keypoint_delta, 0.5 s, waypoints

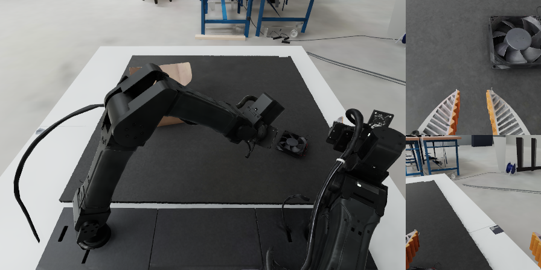R 407 401 414, 47 10 88, 88 0 -47, 90. L 196 522 507, 47 68 57, 80 -5 -60, 21. Camera 635, -1 72 70, 100 1 0

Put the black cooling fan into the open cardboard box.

R500500500500500500500500500 L591520515466526496470521487
